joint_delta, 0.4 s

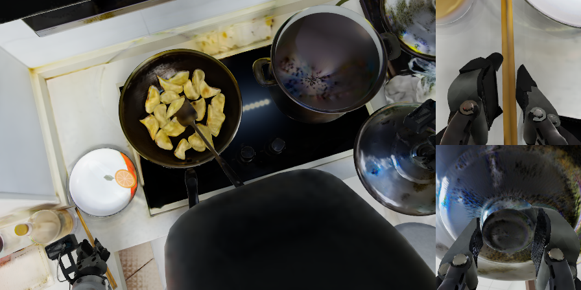R joints 152 -56 -153 -136 13 -23 60, 157 -460 274, 17 4 -99, 34 -94 2, 46. L joints 146 -80 -111 -134 61 1 -34, 186 378 52, 61 10 -79, 21 -98 4, 11. Camera 185 17 995, 18 -5 -98, -30 -96 0

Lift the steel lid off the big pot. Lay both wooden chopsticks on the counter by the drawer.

R416619338494314626315454 L582508457539496410588489
